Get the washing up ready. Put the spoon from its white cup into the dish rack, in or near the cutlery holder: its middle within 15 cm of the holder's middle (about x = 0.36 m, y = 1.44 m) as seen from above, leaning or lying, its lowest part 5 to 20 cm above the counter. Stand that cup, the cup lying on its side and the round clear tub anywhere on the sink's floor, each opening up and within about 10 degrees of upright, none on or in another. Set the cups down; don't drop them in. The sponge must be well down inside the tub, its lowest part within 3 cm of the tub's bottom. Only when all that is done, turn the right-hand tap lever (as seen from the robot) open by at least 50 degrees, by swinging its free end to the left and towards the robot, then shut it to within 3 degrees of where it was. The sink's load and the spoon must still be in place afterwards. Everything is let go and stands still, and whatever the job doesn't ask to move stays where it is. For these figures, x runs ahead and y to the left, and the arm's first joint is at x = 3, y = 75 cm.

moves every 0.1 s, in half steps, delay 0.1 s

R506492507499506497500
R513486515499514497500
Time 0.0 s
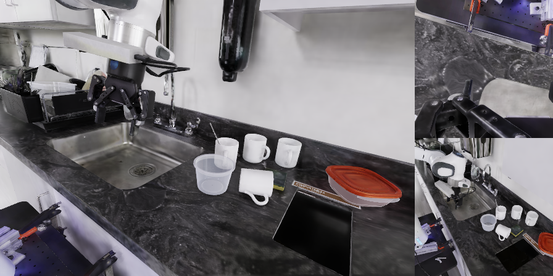C520 R452543362481597486406487533089e388443286

R528476530498526495500
R543468547497538492500
R560470568496550489500
R572476580494556489500
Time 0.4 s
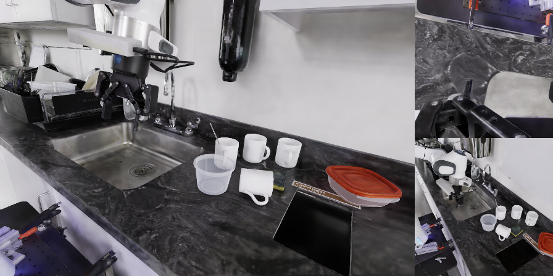C520 R457539366483598489412490546089e390441289

R582484588493562490500
R584490592493564490500
R587494595493564490460
R587496595493564490460
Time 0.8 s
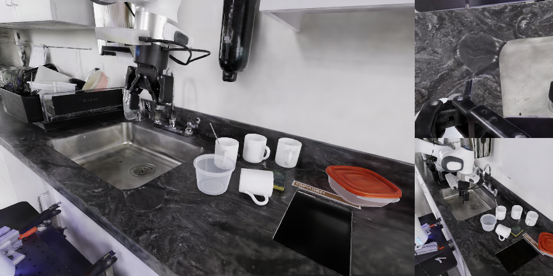C520 R468537378487599492430497571087e396439300

R587498595494564493460
R587500595496566494469
R587502595496566494478
R587502595497566492488
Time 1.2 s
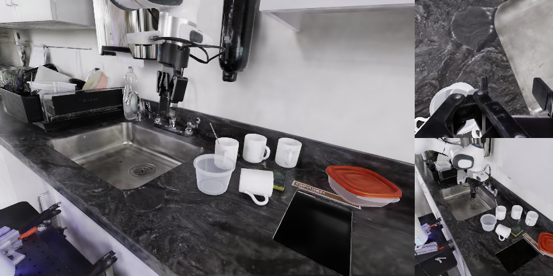C520 R479536391490599494455501590047e404438313

R586504597499566493500
R586506597499566493500
R586508597500566496500
R586510597500566496500
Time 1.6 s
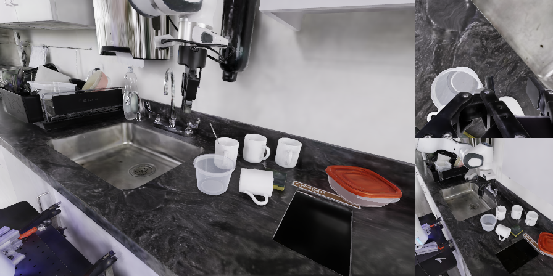C520 R491537403493600497487503599045e413439324

R586516597502566496500
R586520597502566496500
R578526586502560496500
R569532576503554499500
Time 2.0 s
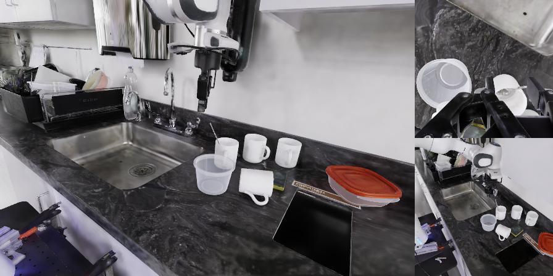C520 R502539416496600499518502598045e421443334

R552530560503544499500
R541528546502536501500
R527518529502524501500
R518508519502514501500
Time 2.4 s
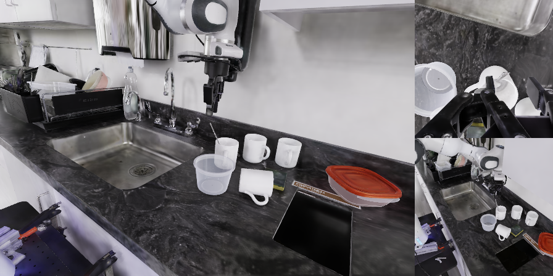C520 R508544423497600500536501593045e426447341

R510500511502508501500
R508498508502506501500
R507498505
R505500504
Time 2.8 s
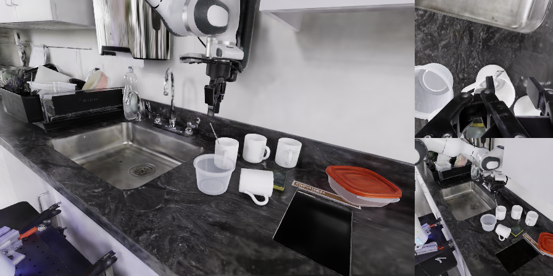C520 R509544424497600501538500593045e427447342

R503502503
R501502503
hold
hold
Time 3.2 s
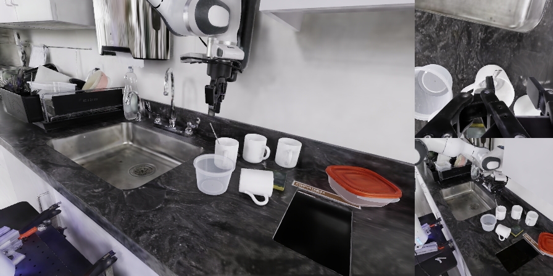C520 R510544424497600501539500592045e427448342

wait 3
R498516490497498497500
R495534482496496494500
R493560482496496494500
R495578482496496494500
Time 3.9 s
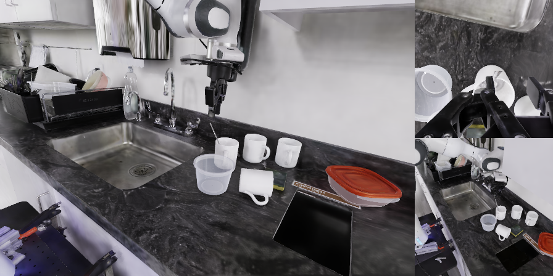C520 R510547424497600501539500592045e428448343

R496574485496496494500
R497562488496496494500
R498538490498496495500
R497518492498496495500
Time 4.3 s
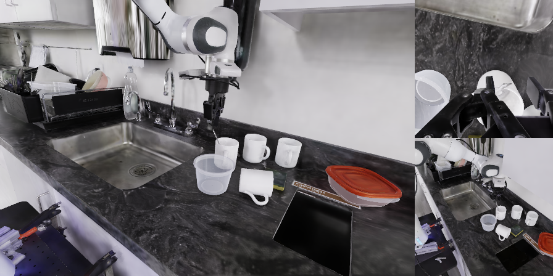C520 R509557423497600500539501592045e429449344

R497504492498496495500
R497500492498496495500
R497500492498496495500
R497500492498496495500
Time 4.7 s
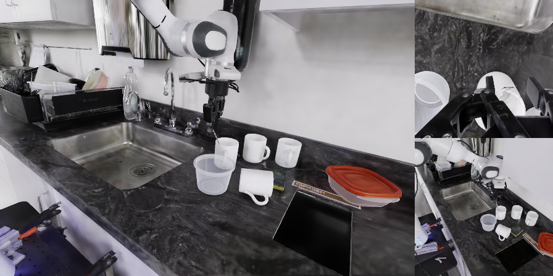C520 R509558423498600500539501592045e429450345

R495500491500496496460
R495498491499498497460
R495496491500498500460
R496494494500500500468
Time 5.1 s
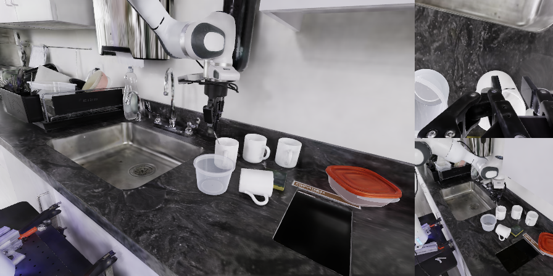C520 R509558422499600499538501593023e429449345

R497494497500500500478
R499496497500500500487
R498500499500500500491
R500500500500500500491
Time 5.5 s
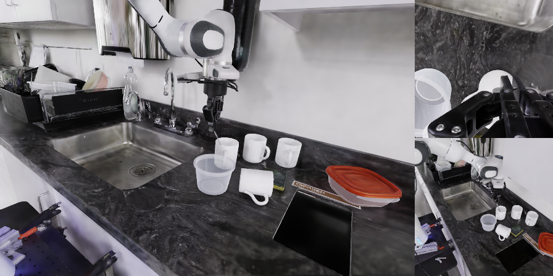C520 R509557421500600500538500593010e428449344

R501502503500500500491
R501500503
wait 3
R499482502
R496464505
R489434506
R482410505
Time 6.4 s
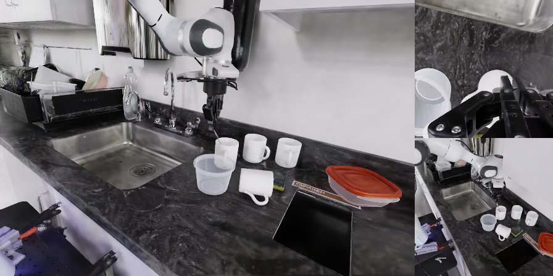C520 R509555422501600501537499593010e427448343

R478394506
R476388505
R480404502
R484422502
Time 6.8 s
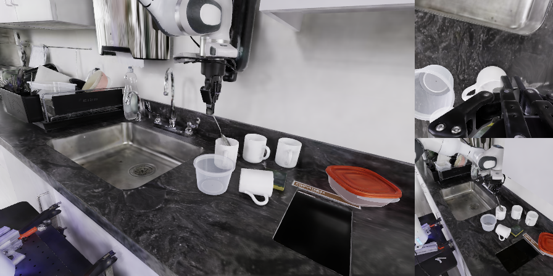C520 R506539424501600501537498593010e423445339

R489454500
R495478498
R496494498
R498500499496502505491
